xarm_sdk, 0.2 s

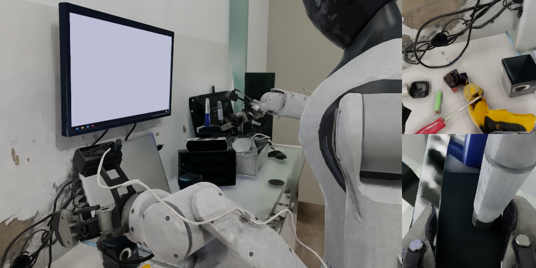R 489 -441 237, 77 49 -41, 53 -85 0, 58. L 459 342 219, 93 -27 -26, -27 -96 1, 120. Camera 73 728 477, 39 -90 -21, -92 -40 0
right.set_servo_cartesian([489.4, -441.2, 237.1, -179.7, -65.8, 32.0])
right.set_gripper_position(412)
left.set_servo_cartesian([458.7, 341.8, 219.1, 176.9, -74.8, -12.8])
left.set_gripper_position(850)

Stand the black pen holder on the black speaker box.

right.set_servo_cartesian([501.5, -456.3, 222.0, -179.7, -65.3, 32.0])
right.set_gripper_position(288)
